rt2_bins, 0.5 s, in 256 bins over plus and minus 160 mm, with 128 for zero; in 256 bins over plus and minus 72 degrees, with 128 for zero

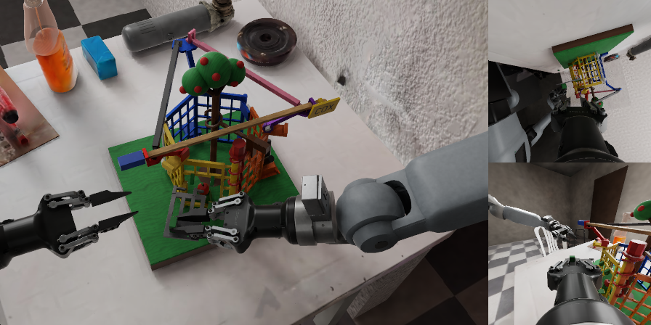R 430 87 146, 45 83 -32, 88 -48 0, 17. L 466 153 186, 4 -100 -8, 97 2 25, 31. Camera 66 184 845, 51 -28 -81, -38 -92 8

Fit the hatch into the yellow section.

0 134 124 128 128 129 128 255 128 128 128 128 128 128 180
